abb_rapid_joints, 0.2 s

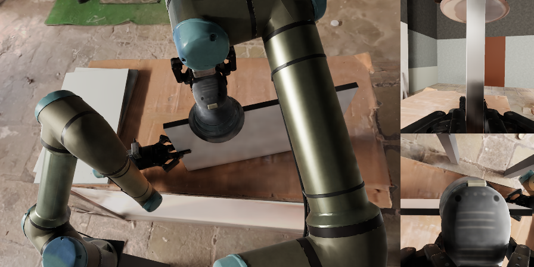R joints 108 -87 63 -66 -90 4, 418 -75 486, 0 0 -100, -25 97 0, 75. L joints 54 -45 137 -275 -129 180, 373 38 183, 25 -97 2, -97 -25 -1, 20. Camera -9 -195 1073, 43 19 -88, 11 -98 -16
T_ROB_R: MoveAbsJ [108.0,-86.5,62.5,-66.2,-90.4,4.0], vmax, fine, tool0;
T_ROB_R: g_MoveTo 75.1;
T_ROB_L: MoveAbsJ [54.3,-44.8,137.3,-274.6,-129.4,180.0], vmax, fine, tool0;
T_ROB_L: g_MoveTo 19.7;

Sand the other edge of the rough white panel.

T_ROB_R: MoveAbsJ [106.1,-87.4,63.5,-66.3,-90.5,2.0], vmax, fine, tool0;
T_ROB_R: g_MoveTo 34.9;
T_ROB_L: g_MoveTo 0.0;
